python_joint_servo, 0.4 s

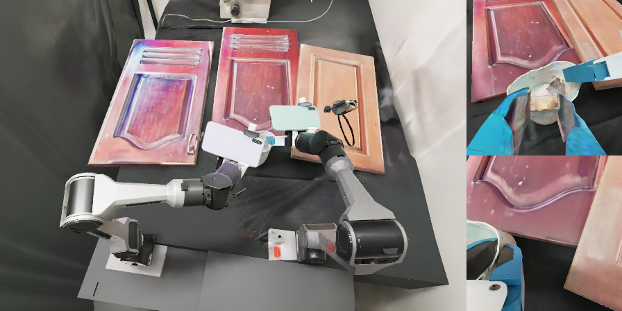R joints 6 69 -39 32 32 112, 330 -167 95, 57 27 -78, 15 -96 -23, 7. L joints -75 90 -63 61 54 47, 279 -84 152, 74 -32 -59, -37 -93 3, 24. Camera -160 -35 883, 48 0 -88, -1 -100 -1
right.servo_j([0.106, 1.198, -0.685, 0.560, 0.562, 1.956])
right.gripper.move(0.007)
left.servo_j([-1.304, 1.565, -1.095, 1.058, 0.936, 0.816])
left.gripper.move(0.024)

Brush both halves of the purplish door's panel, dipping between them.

right.gripper.move(0.005)
left.servo_j([-1.196, 1.474, -1.121, 0.898, 0.820, 1.154])
left.gripper.move(0.000)
